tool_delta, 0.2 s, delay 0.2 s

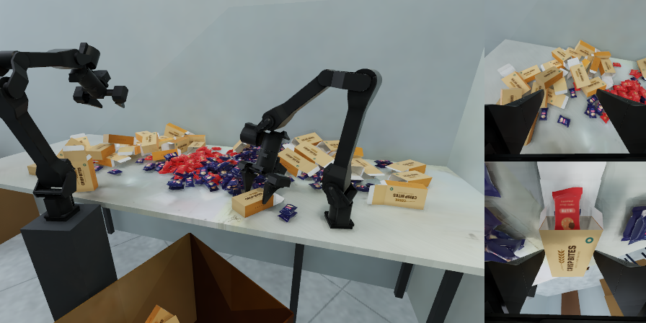R 43 366 677, -28 93 -24, 60 -3 -80, 78. L -511 134 975, 5 67 74, 100 -2 -5, 86. Camera 405, 0 35 94, 100 0 0

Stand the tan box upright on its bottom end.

R500500517500500501499 L500500500500500500501
